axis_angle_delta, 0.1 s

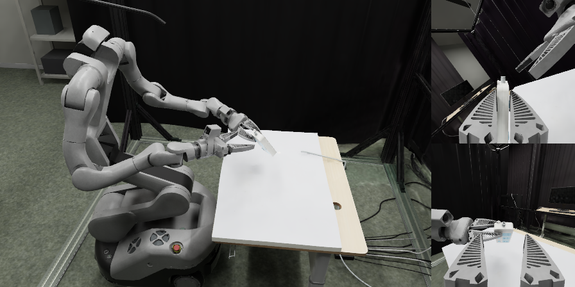R 438 -42 218, 78 60 -17, 61 -79 0, 108. L 494 24 199, 61 -79 0, -64 -50 -58, 33. Base. Camera 401 -1326 1075, -5 82 -56, 100 7 0

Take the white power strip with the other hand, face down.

right position: 0.0 0.0 0.0; gripper: 11.0
left position: 0.1 0.0 0.1; rotation: 0.62 -0.79 0.02 20.6; gripper: 0.0
base: 0.0 0.0 0.0
